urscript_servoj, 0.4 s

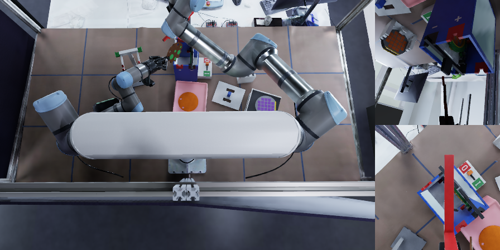R joints 58 3 61 -126 126 84, 648 33 535, -1 0 -100, -68 -73 1, 14. L joints -39 -113 -123 -132 -89 136, 496 100 440, 62 -65 -44, 61 75 -24, 5. Camera -141 -15 1607, 21 1 -98, -1 -100 -1
servoj([1.0137, 0.0469, 1.0634, -2.2070, 2.1933, 1.4624]) # right
rq_move(215) # right
servoj([-0.6775, -1.9713, -2.1544, -2.3097, -1.5510, 2.3724]) # left
rq_move(240) # left

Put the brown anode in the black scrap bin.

rq_move(255) # right
servoj([-0.6552, -1.7076, -2.5511, -2.0543, -1.7090, 2.0016]) # left
rq_move(255) # left
